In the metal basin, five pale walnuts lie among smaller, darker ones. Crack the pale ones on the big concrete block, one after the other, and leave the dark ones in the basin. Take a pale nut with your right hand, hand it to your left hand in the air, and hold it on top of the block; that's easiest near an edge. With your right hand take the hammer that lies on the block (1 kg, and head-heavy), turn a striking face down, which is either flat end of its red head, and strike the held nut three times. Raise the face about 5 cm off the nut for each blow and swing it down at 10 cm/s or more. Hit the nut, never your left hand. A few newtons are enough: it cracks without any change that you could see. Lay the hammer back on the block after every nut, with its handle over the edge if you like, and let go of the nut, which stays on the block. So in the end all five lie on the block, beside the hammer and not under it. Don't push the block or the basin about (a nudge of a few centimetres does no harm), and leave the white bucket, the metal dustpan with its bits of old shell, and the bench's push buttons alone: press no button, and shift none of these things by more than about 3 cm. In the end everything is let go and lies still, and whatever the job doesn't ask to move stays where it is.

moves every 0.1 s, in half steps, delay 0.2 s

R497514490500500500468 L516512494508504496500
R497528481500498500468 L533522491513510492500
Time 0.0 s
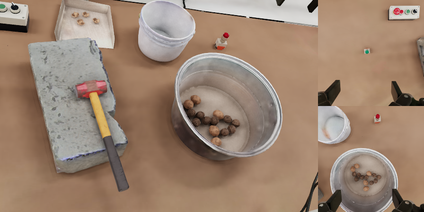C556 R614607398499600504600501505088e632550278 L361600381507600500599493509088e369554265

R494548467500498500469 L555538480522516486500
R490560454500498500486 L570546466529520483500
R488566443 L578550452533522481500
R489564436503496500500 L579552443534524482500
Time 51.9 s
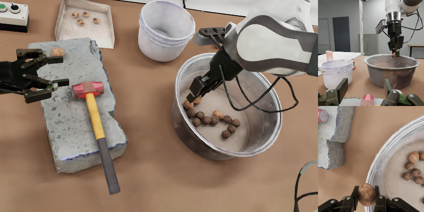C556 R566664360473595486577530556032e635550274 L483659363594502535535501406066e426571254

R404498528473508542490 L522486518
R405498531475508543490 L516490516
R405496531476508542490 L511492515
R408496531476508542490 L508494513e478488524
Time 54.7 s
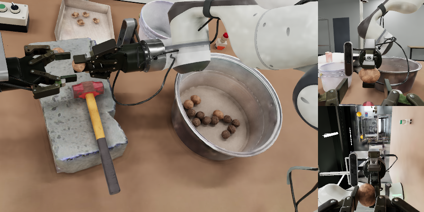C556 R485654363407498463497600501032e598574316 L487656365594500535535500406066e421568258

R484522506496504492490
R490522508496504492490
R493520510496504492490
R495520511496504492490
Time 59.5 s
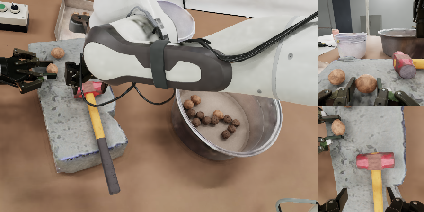C556 R496673357490599496595511531071e592565290 L470687382592519536536501407040e430587277

R525552520505496486500 L501518513
R522542520507496490500 L499518512
R519536518506496492500 L500518510
R517534517506496492500 L499518509
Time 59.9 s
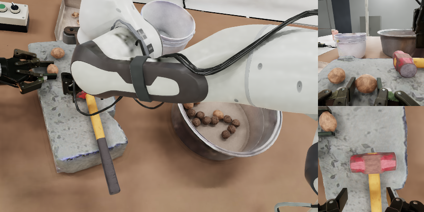C556 R497681357497600497595504531071e586568290 L470688383592517535535501407040e430589278

R519536515506496492500 L499518509
R518536513505496493500 L499518509
R518534513505496493500 L499518509
R519534511505496493500 L499518509
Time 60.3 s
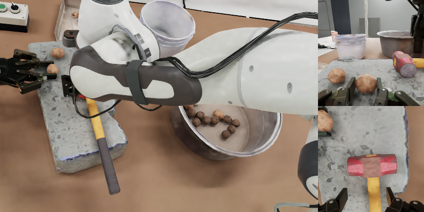C556 R497684358497600498595503531071e585569291 L470688383592516535535501406040e430590278

R519534508502496494500 L499518509
R519528508502496494500 L499516509
R517522507502496494500 L499516509
R517518507503496495500 L500518507
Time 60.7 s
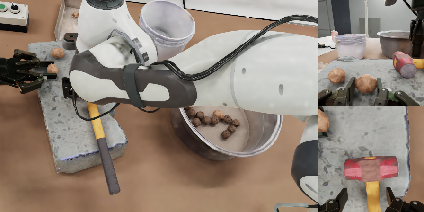C556 R497687358498600499595502531071e584571291 L470688383592516535535500406040e430590278

R515514506503496495500 L500518507
R515514506502496494500 L500518507
R517514504502496494500 L500516507
R517514504502496494500 L500516507
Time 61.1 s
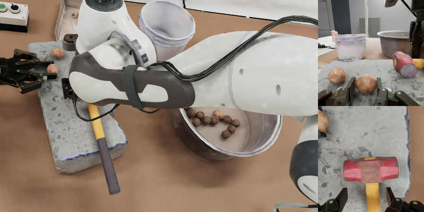C556 R497688358498600499595502531071e583571291 L470688383592516535535500406040e430590278

R514510505 L500516507
R509504504 L500516507
R503500502 L500516507
L500516507
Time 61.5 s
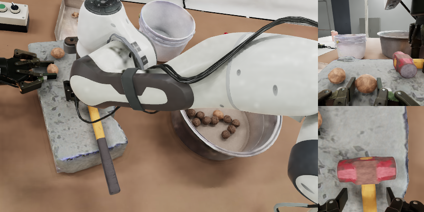C556 R499690359500600500595500532071e583571292 L470688383592516535535500406040e430590279

L500516507
L500516507
L500516507
L500516507
L500516507
L500516507
L500516507
L500516507
R500496500500500500460 L500516507
R500498500500500500460 L500516507
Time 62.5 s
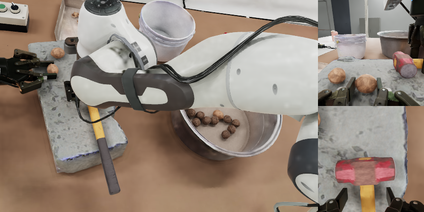C556 R499690359501600500595499532071e583571292 L470688383592516535535500406040e430590279

R500498500500500500460 L500516507
R500498500500500500460 L500516507
R500498500500500500463 L500516507
R500498500500500500473 L500516507
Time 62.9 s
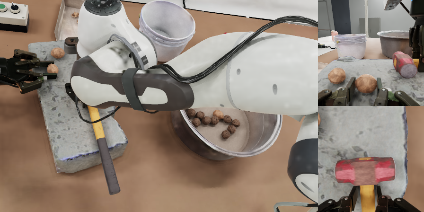C556 R499690359501600500595499532033e583571292 L470688383592516535535500406040e430590279

R497498500499500502476 L500516507
R497498500499500502476 L500516507
R496472502499500502476 L500516507
R492446504 L500516507
R485434507493500517490 L500516507
R478424511487498532490 L500516507
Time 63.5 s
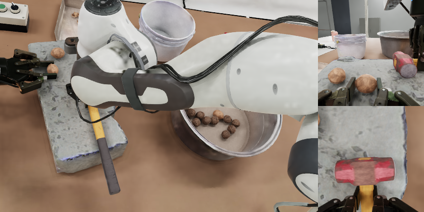C556 R499690359501600500595499532025e584571292 L470688383592516535535500406040e430590279

R468420514482498546490 L500516507
R466422518480496557490 L500516507
R467428516480496559490 L500516507
R468432511480496559490 L500516507
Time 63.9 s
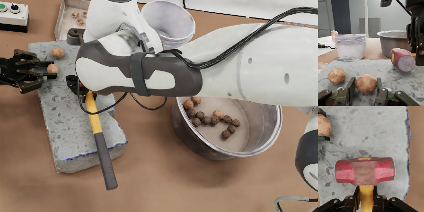C556 R496685361489599494594512532025e586570294 L470688383592516535535500406040e430590279

R467434509480496559490 L500516507
R463432508482498561490 L500516507
R460430511482498561490 L500516507
R461428514482500561490 L500516507
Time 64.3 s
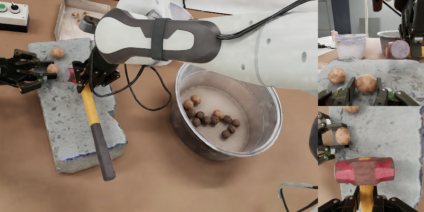C556 R492680364464591482586540530025e592568299 L470688383592516535535500406040e430590279

R460428516482500561490 L500516507
R458428515482498561490 L500516507
R455430515479498561490 L500516507
R452432520479498561490 L500516507
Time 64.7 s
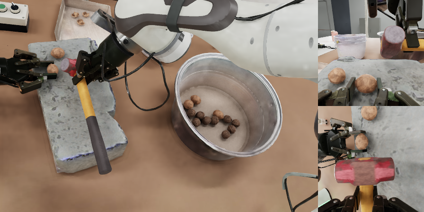C556 R488675366441576473572564526025e596568304 L470688383592516535535500406040e430590279

R448432525478500563490 L500516507
R444430531480500564490 L500516507
R440426534480500567490 L500516507
R439424538480500567490 L500516507
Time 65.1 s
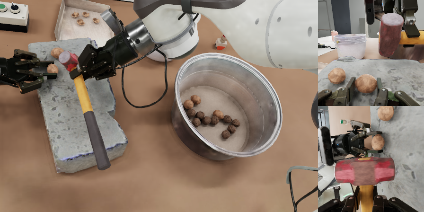C556 R486671366425556465553583519025e598570310 L470688383592516535535500406040e430590279

R439424538479502568490 L500516507
R440424541477502567490 L500516507
R440432534484502555490 L500516507
R444442527489504541490 L500516507
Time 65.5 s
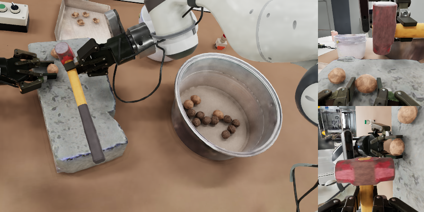C556 R481666368414531459530595510025e598576318 L470688383592516535535500406040e430590279

R448446522494504530490 L500516507
R451444514494504525490 L500516507
R455444512496504524490 L500516507
R459446513496506524490 L500516507
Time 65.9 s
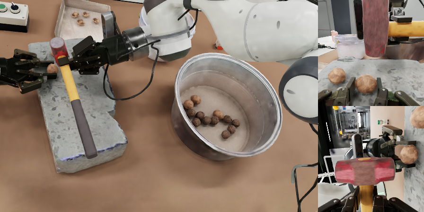C556 R476665369411518457517598505025e597583324 L470688383592516535535500406040e430590279

R461450514497506522490 L500516507
R465454515497506522490 L500516507
R471454517496506519490 L500516507
R473456518497506518490 L500516507
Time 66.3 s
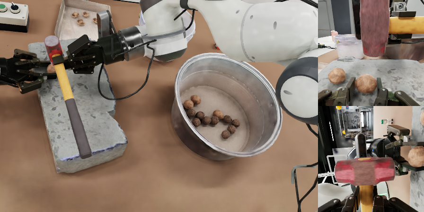C556 R473664369411515457515599504025e597584324 L470688383592516535535500406040e430590279

R476456517497506518490 L500516507
R476454517497506518490 L500516507
R477454516497506518490 L500516507
R480462515497504515490 L500516507
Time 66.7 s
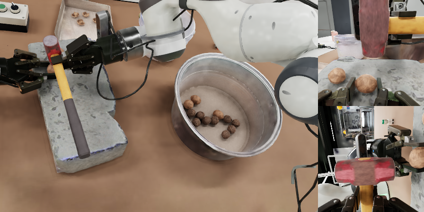C556 R472664369411514457513599504025e596584325 L470688383592516535535500406040e430590279

R486474510498502510490 L500516507
R493488507 L500516507
R498498503 L500516507
L500516507
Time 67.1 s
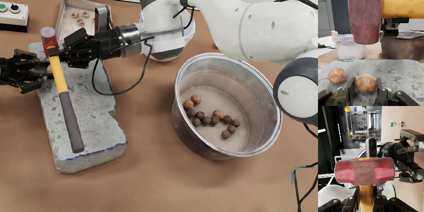C556 R469658370409508459507600503025e596585325 L470688383592516535535500406040e430590279

L500516507
L500516507
L500516507
L500516507
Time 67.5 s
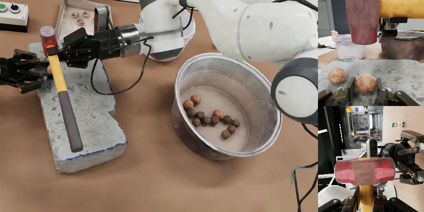C556 R469659371409507459506600502025e596586326 L470688383592516535535500406040e430590279

R503528500 L500516507
R504558498 L500516507
R507586497 L500516507
R508604499 L500516507
R519606504 L500516507
R526600508 L500516507
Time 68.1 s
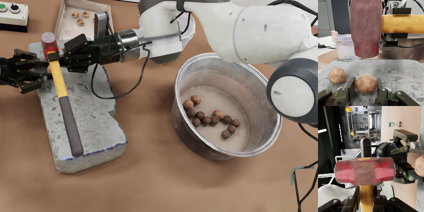C556 R470665370409507459506600503025e595588327 L470688383592516535535500406040e430590279

R515520510 L500516507
R503470510500502493490 L500516507
R497438508501504491490 L500516507
R493408503500502490490 L500516507
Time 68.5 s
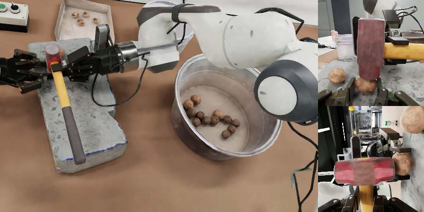C556 R471673370409503458502600503025e594594330 L470688383592516535535500406040e430590279

R493410495499502492490 L500516507
R495426489499500492490 L500516507
R502492487497500490490 L500516507
R508552486498500489490 L500516507
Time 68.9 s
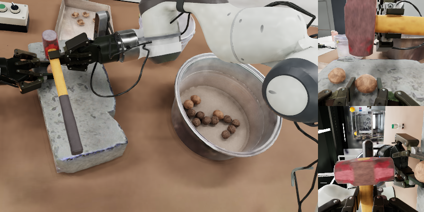C556 R469662372409503459502600504025e595590328 L470688383592516535535500406040e430590279

R513596485496502488490 L500516507
R515616486497500490490 L500516507
R524620490500500493490 L500516507
R532612496 L500516507
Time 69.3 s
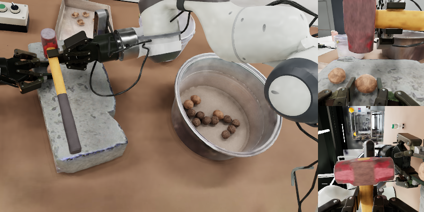C556 R469664372409504459504600503025e595590328 L470688383592516535535500406040e430590279

R520532502 L500516507
R509470504501500491490 L500516507
R502438504501502488490 L500516507
R497406500500500490490 L500516507
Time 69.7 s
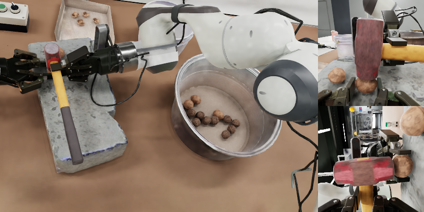C556 R470673370409503459502600503025e594594330 L470688383592516535535500406040e430590279

R497408493500500490490 L500516507
R501426488500498490490 L500516507
R506492485498498489490 L500516507
R513554482498498489490 L500516507
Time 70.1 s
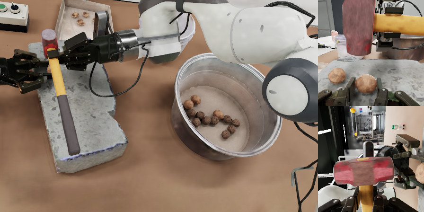C556 R468661372409503460502600504025e595590328 L470688383592516535535500406040e430590279

R518600481496498488490 L500516507
R520620482498498489490 L500516507
R530622489500498493490 L500516507
R538614495502498494490 L500516507
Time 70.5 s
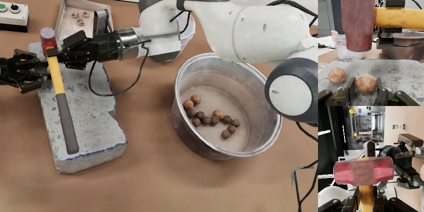C556 R468664372408504460503600502025e595590328 L470688383592516535535500406040e430590279

R524532500502498494490 L500516507
R512468501501498491490 L500516507
R510444502501500488490 L500516507
R512420501501498488490 L500516507
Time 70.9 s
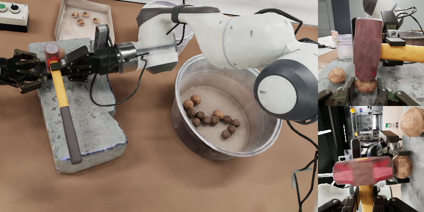C556 R470673371409502460501600502025e595594331 L470688383592516535535500406040e430590279

R526424491504498481490 L500516507
R540442481506498470490 L500516507
R551478472511498456490 L500516507
R558504465515498447490 L500516507
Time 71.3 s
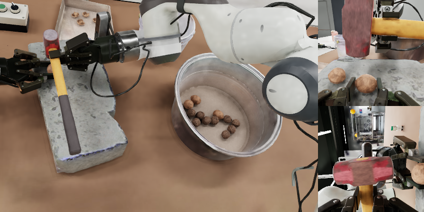C556 R470663374408504460503600503025e596589328 L470688383592516535535500406040e430590279

R560522464517500441490 L500516507
R558528465519500438490 L500516507
R557530467521502439490 L500516507
R558526472521502439490 L500516507
